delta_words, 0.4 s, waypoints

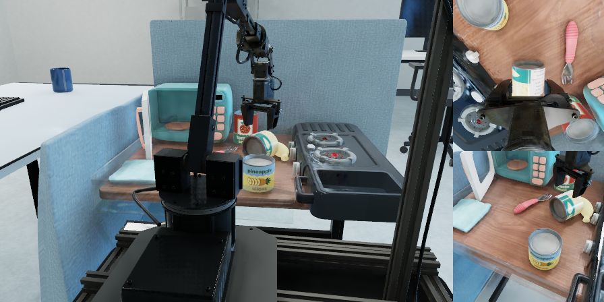R 75 210 784, 1 100 0, -80 1 60, 50. Camera 302, 0 34 94, 100 0 0

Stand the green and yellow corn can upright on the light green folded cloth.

R right 4 down 1 tipaway 0 open 1
